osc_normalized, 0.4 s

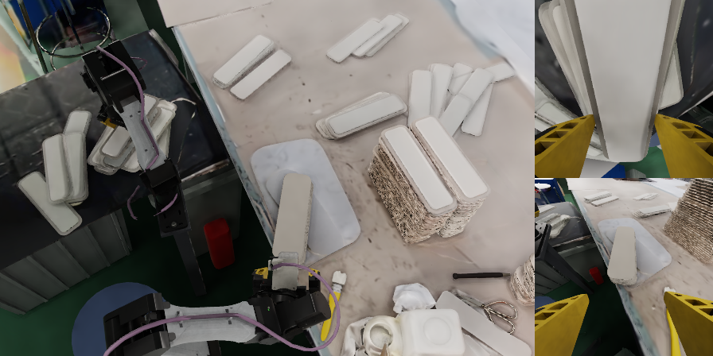R 237 -100 117, 33 79 -52, 94 -32 11, 94. L -89 514 -9, 4 -2 -100, 78 -62 4, 75. Camera 83 -496 1225, 13 50 -85, 97 -26 0

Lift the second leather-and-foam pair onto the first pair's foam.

[0.000, 0.000, 0.000, 0.000, 0.000, 0.000, -1.00, -0.013, -0.002, -0.072, -0.002, -0.009, -0.005, -0.53]
